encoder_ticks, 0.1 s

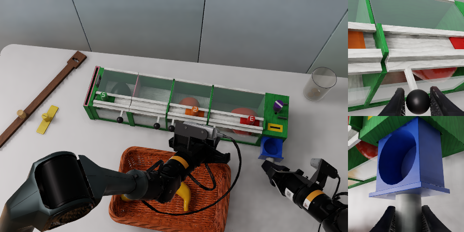R joints -19 109 -18 -60 -52 60, 301 -248 63, 65 53 -55, -4 -70 -71, 20. L joints -57 130 -61 -38 -38 -7, 354 -94 93, 72 -50 -49, -30 -86 42, 18. Camera 20 -35 939, 41 5 -91, 12 -99 0
1826,3287,1848,1361,1452,2735,20,1405,3524,1358,1613,1612,1964,18

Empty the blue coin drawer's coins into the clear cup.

1838,3301,1817,1357,1458,2753,6,1405,3524,1358,1613,1612,1964,11
